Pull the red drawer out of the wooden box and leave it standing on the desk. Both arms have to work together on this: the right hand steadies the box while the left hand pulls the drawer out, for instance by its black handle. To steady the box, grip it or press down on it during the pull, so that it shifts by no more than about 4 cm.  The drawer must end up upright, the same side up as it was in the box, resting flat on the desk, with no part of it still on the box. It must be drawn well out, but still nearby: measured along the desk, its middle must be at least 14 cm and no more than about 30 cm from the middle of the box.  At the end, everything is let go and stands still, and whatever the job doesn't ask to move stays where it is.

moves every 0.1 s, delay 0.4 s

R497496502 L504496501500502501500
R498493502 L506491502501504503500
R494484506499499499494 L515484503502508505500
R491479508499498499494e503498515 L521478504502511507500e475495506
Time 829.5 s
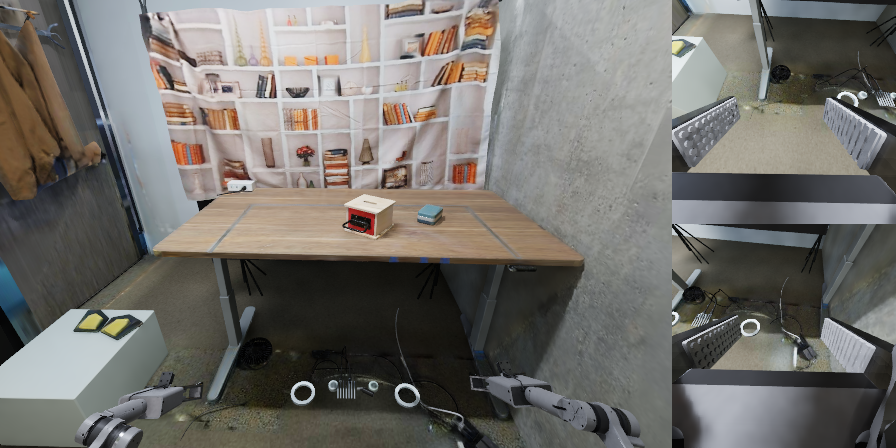C524 R608681395497566575600499505082e616631260 L396686389501567574600497501082e394631254 E500524

R486469513499497499489e503497521 L529470506503515510493e469492513
R483465514498497498494 L534465507503519512493
R479457518499497499491 L540461508503520512491
R477455519499497499494 L541458509504520513500
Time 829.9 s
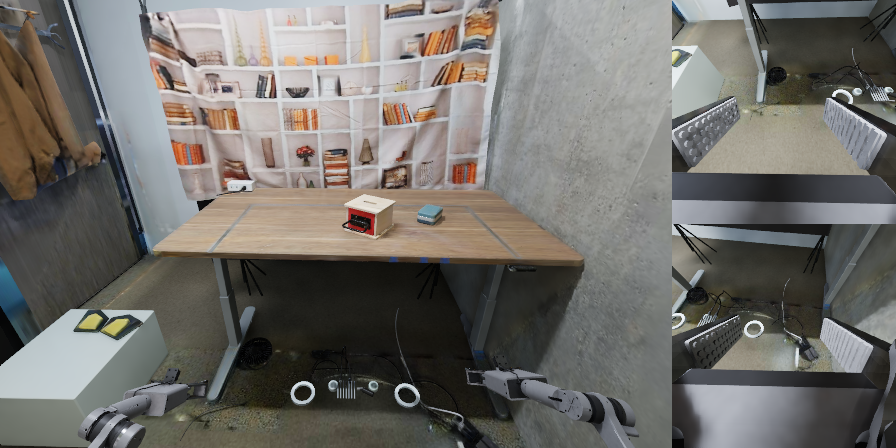C524 R604676397495566575600500506078e615631263 L401682390504567574600502493082e391630256 E500524

R477453520499497499489 L542458509504521512500
R477453520499497499494 L543458509504521512500
R477452520499497499489 L541457510504520513493
R477452520499497499494e495481545 L543457510504521512493
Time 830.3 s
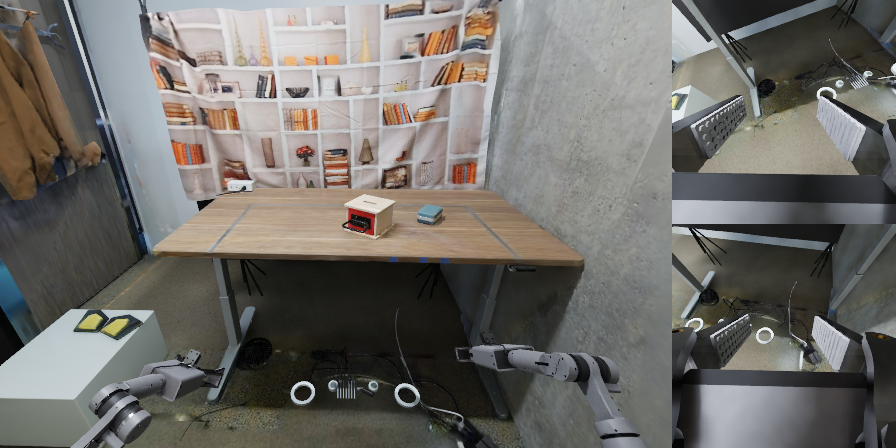C524 R595661402492569572599500511065e613629275 L417668393513566574593518467072e381627264 E500524

R477452520500497499489e495478545 L543456510504521512492
R478453520499496499494 L542457510504520512500
R477453520499497499489 L543456510505521512500
R477452520499497499494 L542456510505521512500
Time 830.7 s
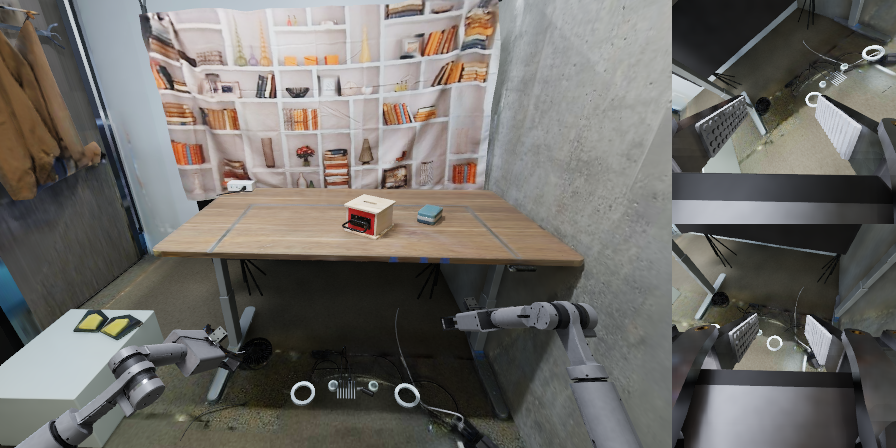C524 R583642410488570570599500516050e608624292 L435651396524567570573535442067e377621281 E500524

R476453520499497499489 L542456510504520512493
R477453520499497499494 L544455510504520512493
R477453519499497499490 L544455511504521511492
R477452520499497499494 L544456510504521511500
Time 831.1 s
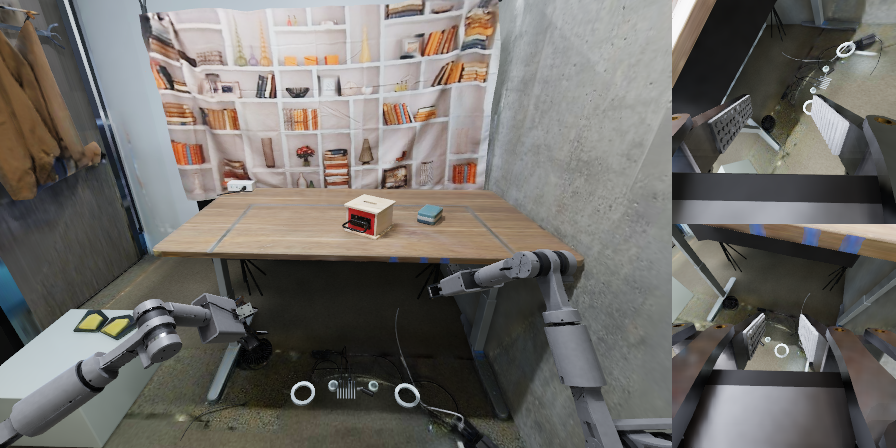C524 R572623417485572568598500522036e604613311 L454634399533569564545549425063e379610302 E500524

R477453519499497500489 L542456510505520512495
R477453519498497500494 L543456510505520512500
R479455518498498499492 L543456509504520511494
R480457517499498499500 L543457509503519511500
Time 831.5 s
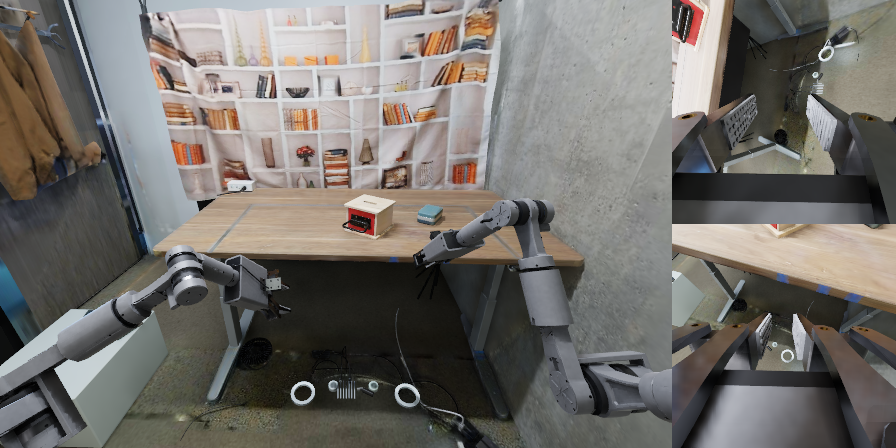C524 R560604425481573565596500527022e596597326 L472618403539573556510557418053e387594321 E500524

R483465514 L537463508503516509500
R487471512499498499500 L531468506503514507500
R492479509499499499494 L521479504502510505500
R496484507500500500494 L515484503502507504500
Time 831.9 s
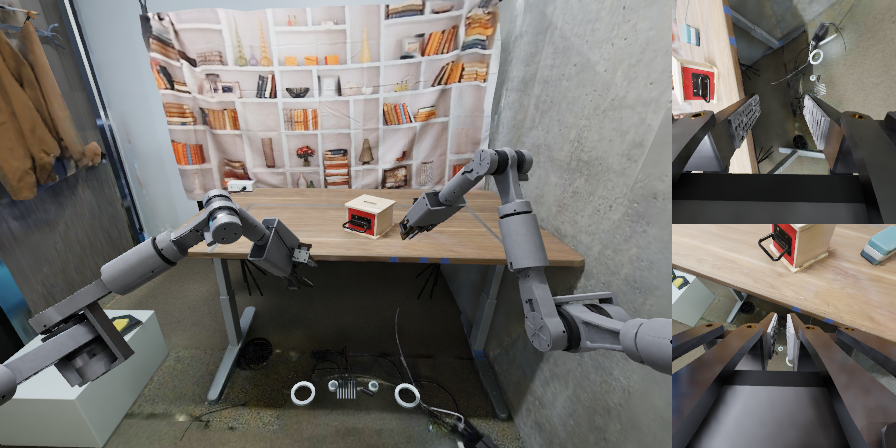C524 R549585432478575562595501532009e588578337 L489601406541578547476559423046e400574335 E500524

R500492504 L508492503501504502500
R502497502 L504496502
R504500501 L501498501
R504501501
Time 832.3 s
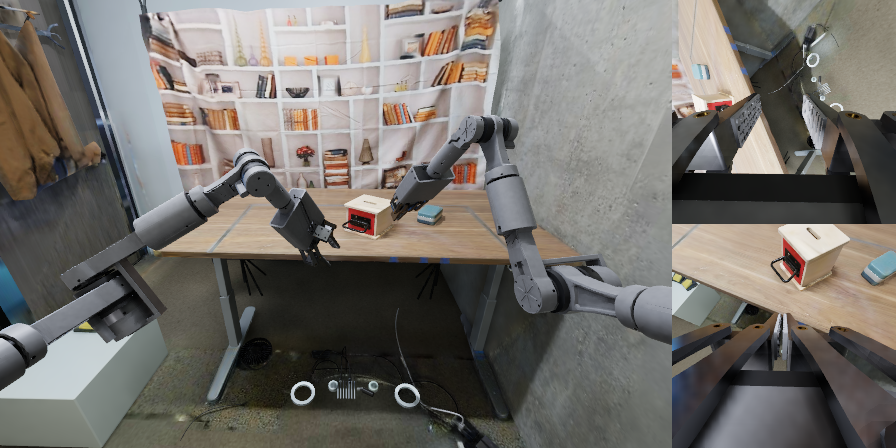C524 R543574436477576561594501535001e584565341 L500590408541581542456558431045e413559340 E500524

R505502501
R505501501
R504501501
R503501501
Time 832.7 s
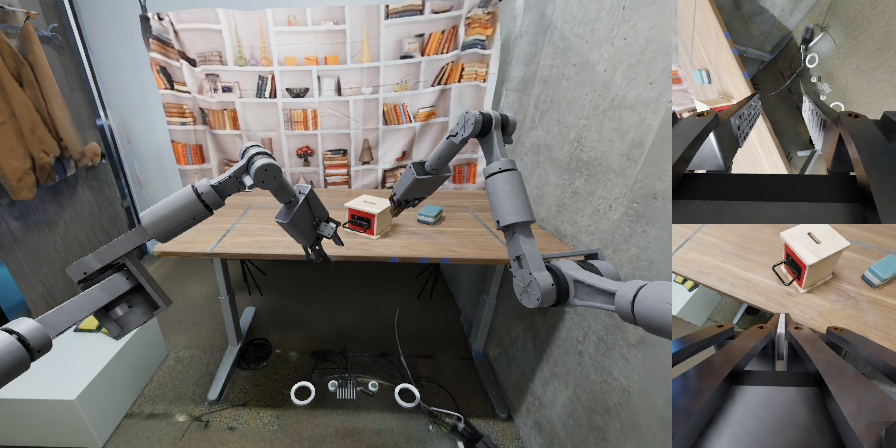C524 R542572436476576561594501535000e583563342 L502589409540582541454557432045e415557340 E500524

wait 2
B505500501
B510500501
B515500501
B518500500
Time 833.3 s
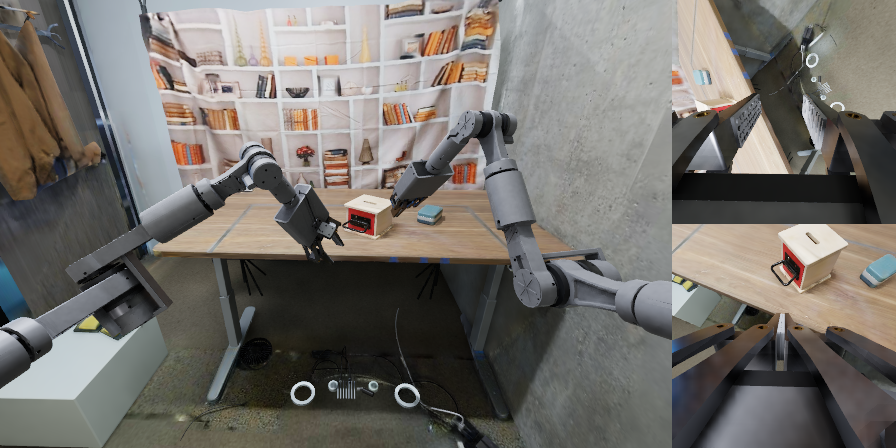C524 R543572436477576561594501535000e583563342 L502588409540582541454557432045e415557340 E500524

B518500500
B518500500
B518500500
B518500500
B518500500
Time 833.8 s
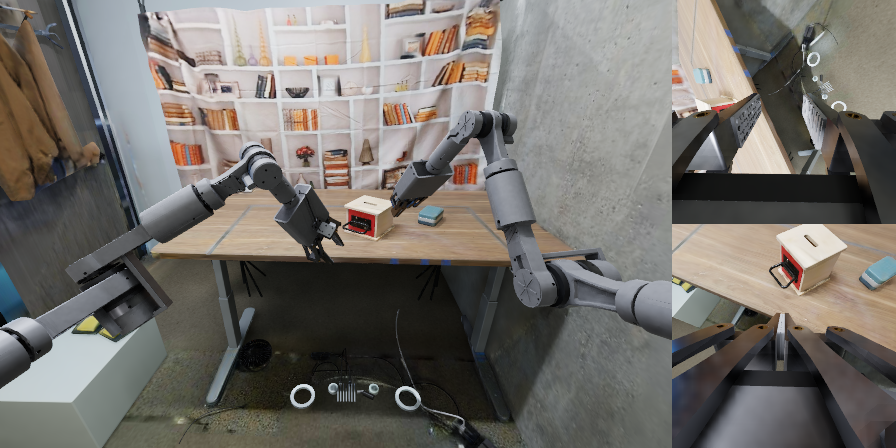C524 R543572436477576561594501535000e583563342 L502588409540582541454557432045e415557340 E500524

B518500500
B518500500
B518500500
B518500500
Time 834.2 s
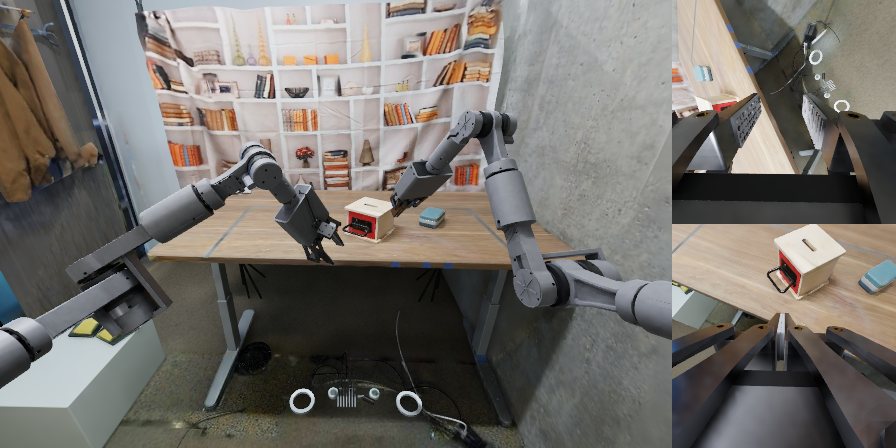C524 R543572436477576561594501535000e583563342 L502588409540582541454557432045e415557340 E500524

B518500500
B518500500
B518500500
B518500500
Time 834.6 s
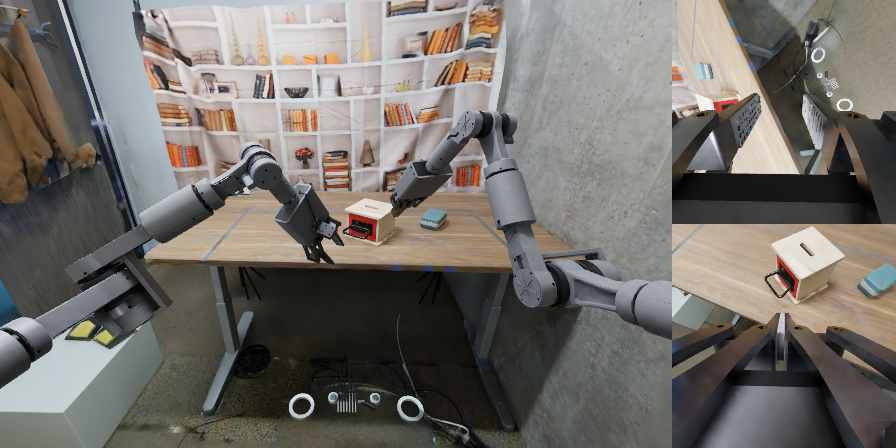C524 R543572436477576561594501535000e583563342 L502588409540582541454557432045e415557340 E500524

B518500500
B518500500
B518500500
B518500500
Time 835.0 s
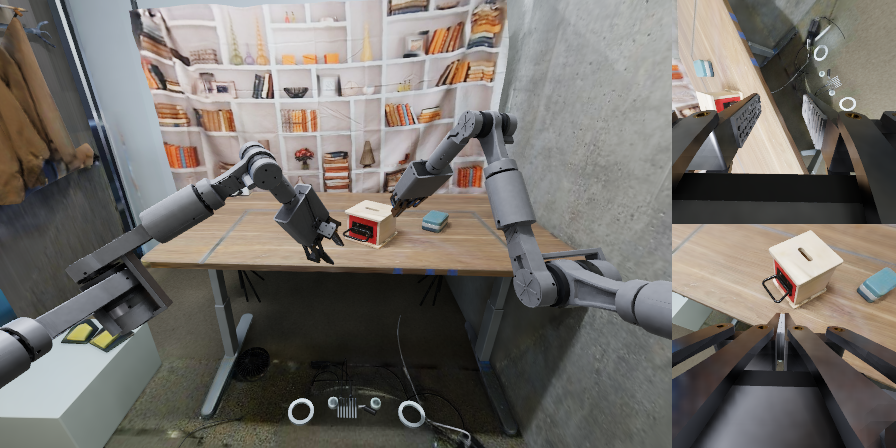C524 R543572436477576561594501535000e583563342 L502588409540582541454557432045e415557340 E500524

B519500500
B519500500
B519500500
B518500500
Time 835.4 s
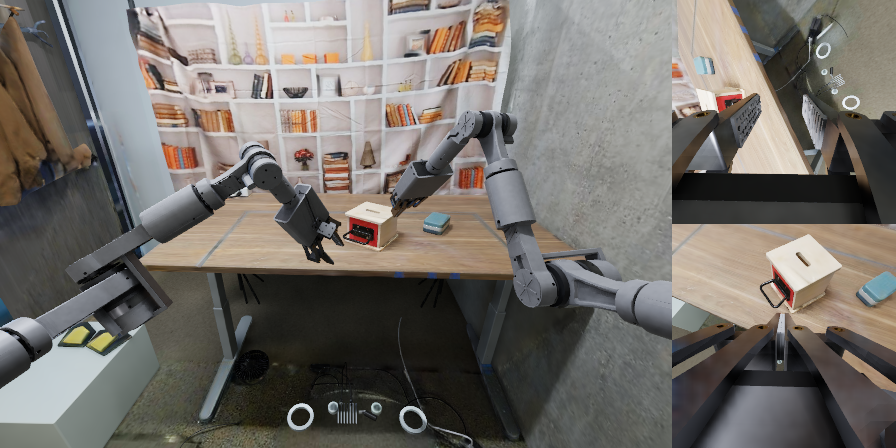C524 R543572436477576561594501535000e583563342 L502588409540582541454557432045e415557340 E500524

B518500500
B518500500
B518500500
B518500500
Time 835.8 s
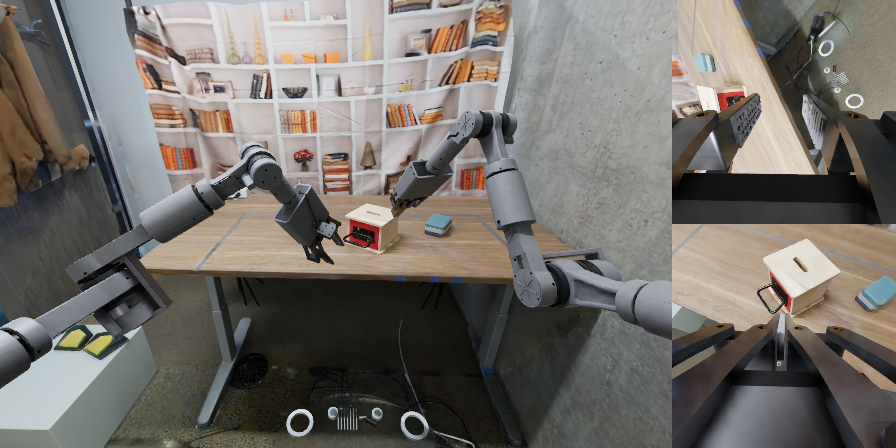C524 R543572436477576561594501535000e583563342 L502588409540582541454557432045e415557340 E500524

B518500500
B518500500
B518500500
B518500500
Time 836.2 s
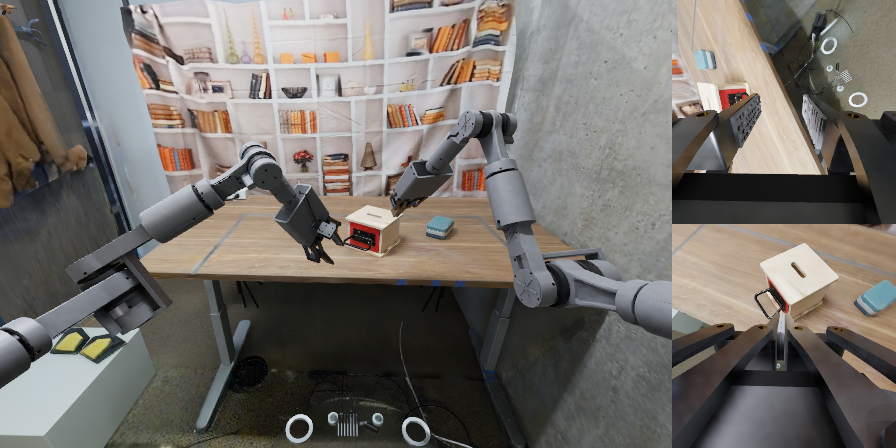C524 R543572436477576561594501535000e583563342 L502588409540582541454557432045e415557340 E500524

B518500500
B518500500
B518500500
B518500500
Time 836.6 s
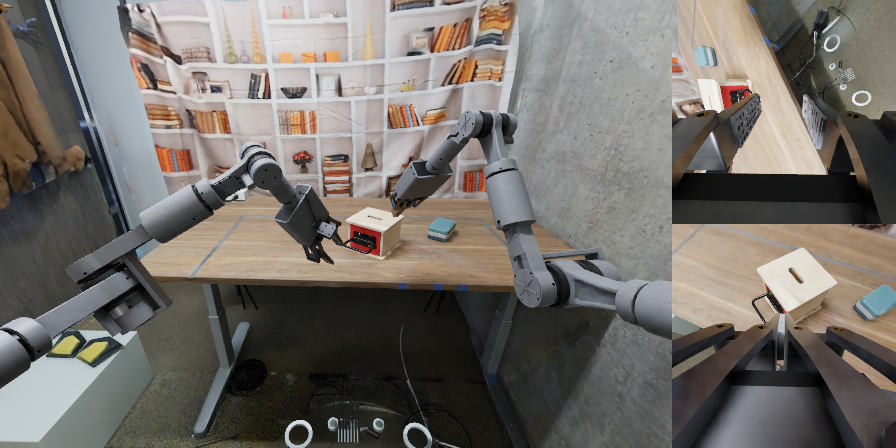C524 R543572436477576561594501535000e583563342 L502588409540582541454557432045e415557340 E500524

B518500500
B518500500
B518500500
B518500500
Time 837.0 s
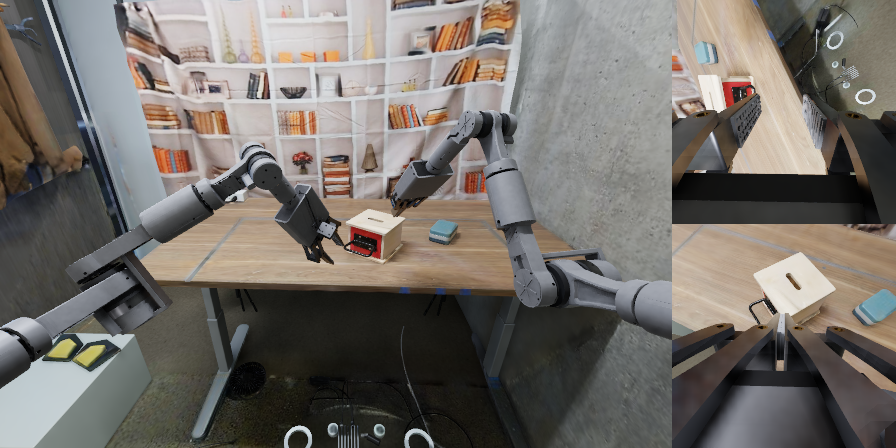C524 R543572436477576561594501535000e583563342 L502588409540582541454557432045e415557340 E500524

B518500500
B518500500
B518500500
B518500500
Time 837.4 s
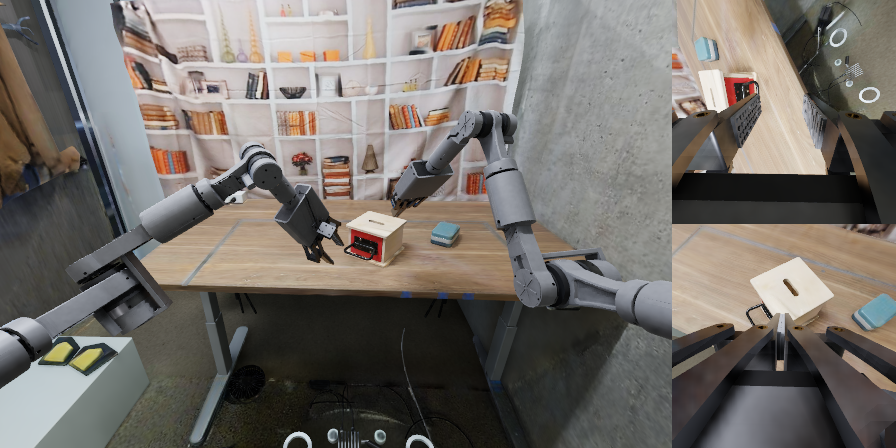C524 R543572436477576561594501535000e583563342 L502588409540582541454557432045e415557340 E500524

B518500500
B518500500
B518500500
B518500500
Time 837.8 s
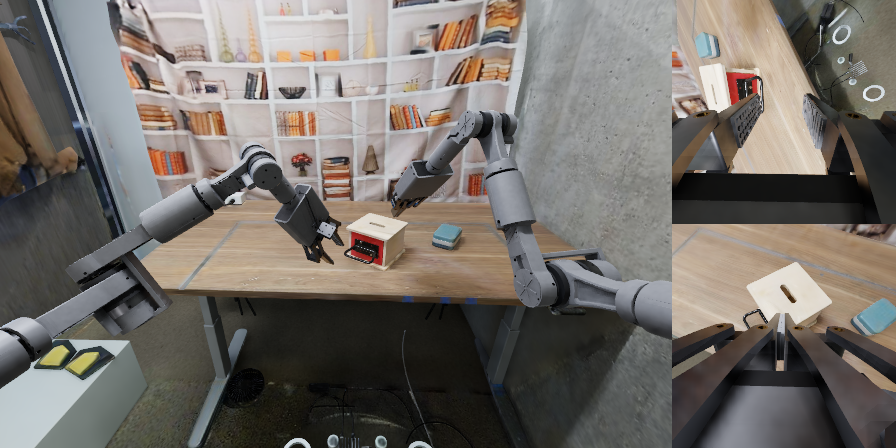C524 R543572436477576561594501535000e583563342 L502588409540582541454557432045e415557340 E500524

B518500500
B518500500
B518500500
B518500500
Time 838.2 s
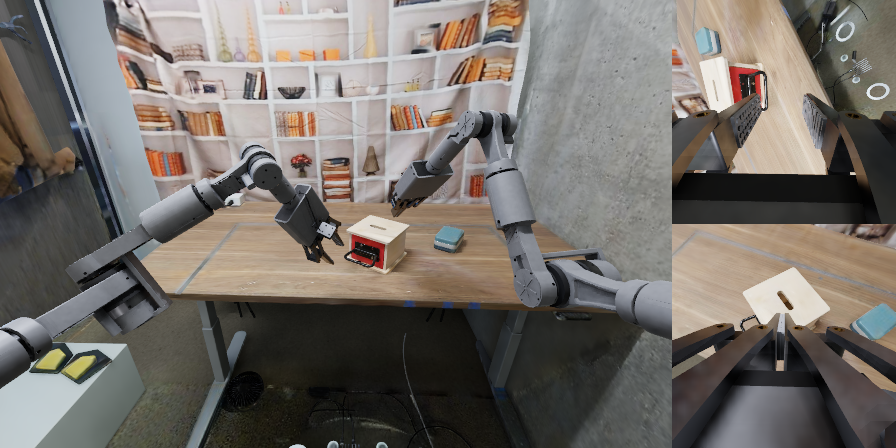C524 R543572436477576561594501535000e583563342 L502588409540582541454557432045e415557340 E500524

B518500500
B518500500
B518500500
B518500500
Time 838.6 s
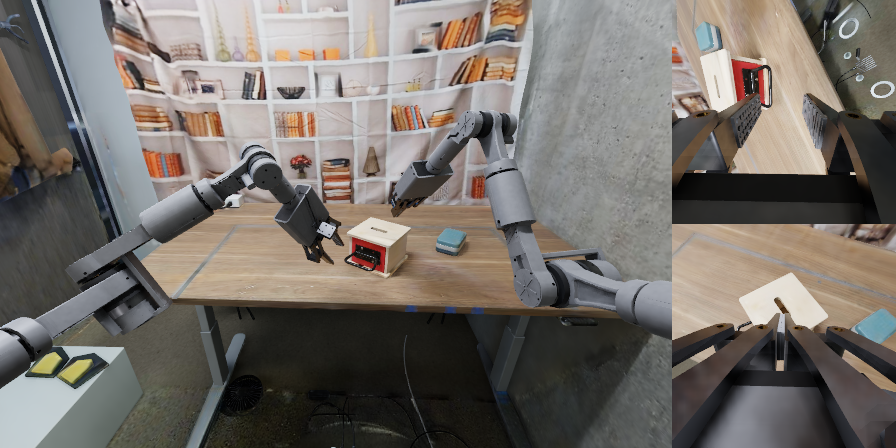C524 R543572436477576561594501535000e583563342 L502588409540582541454557432045e415557340 E500524

B518500500
B518500500
B518500500
B513500500
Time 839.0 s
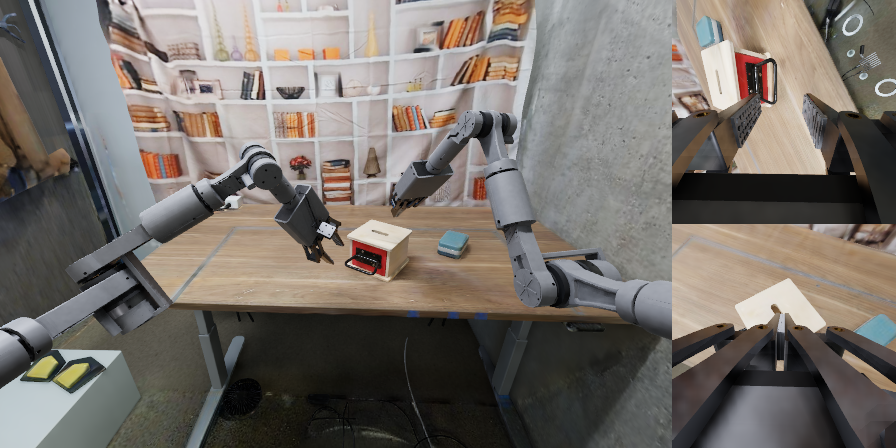C524 R543572436477576561594501535000e583563342 L502588409540582541454557432045e415557340 E500524

B508500500
hold
hold
hold
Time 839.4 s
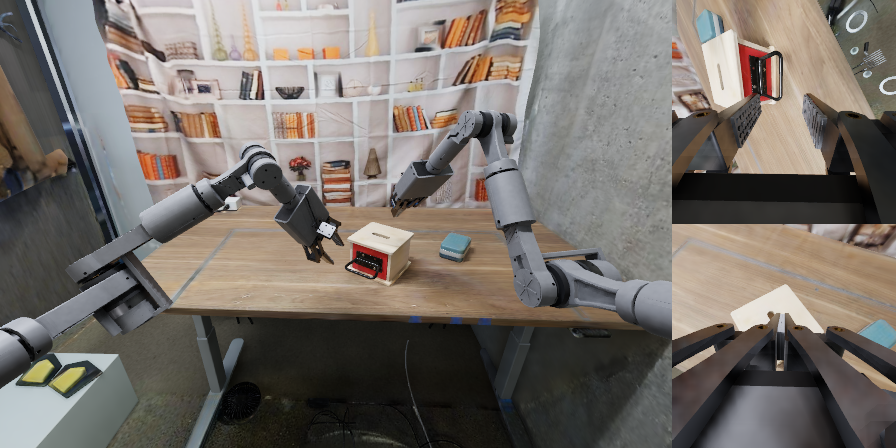C524 R543572436477576561594501535000e583563341 L502588409540582541454557432045e415557340 E500524

hold
R499505505 L505506502
R498511510 L509511504
R496519518 L516520506500501501500
R495525524 L521526508
R496527522 L524530508
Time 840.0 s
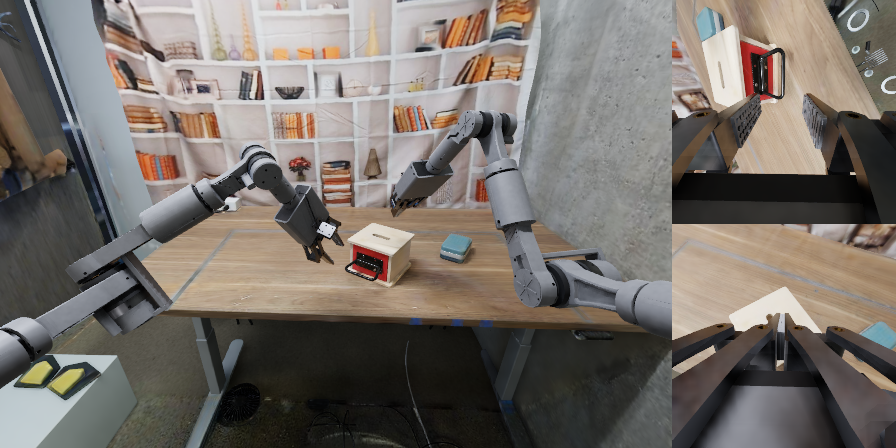C524 R543573437477576561594501534000e583563342 L502589409541581541454557432045e416557340 E500524

R497526519499500499500 L524531509
R498521512 L519526507500500501500
R498517506 L514521506
R499516502 L511518507
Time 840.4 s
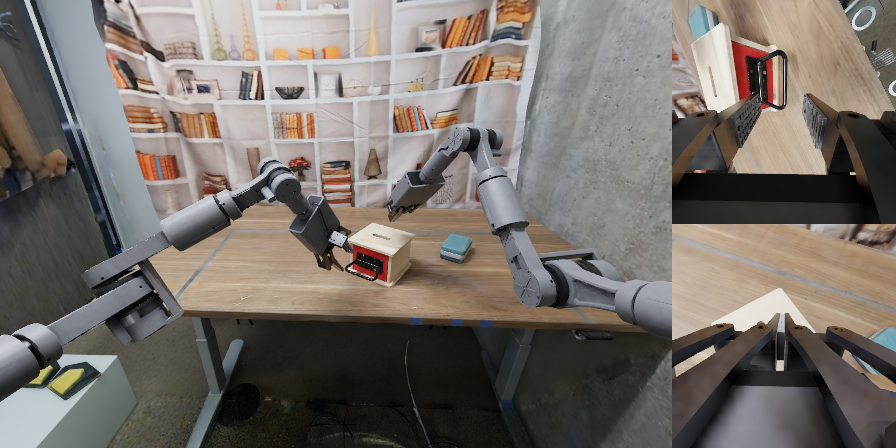C524 R542581446478576561594501534000e583563341 L509597412541581541453558433045e422559339 E500524

R500516499 L510517507
R501514498 L508514506
R501511498 L506511504
R500507499 L503505502500500500460e502495500
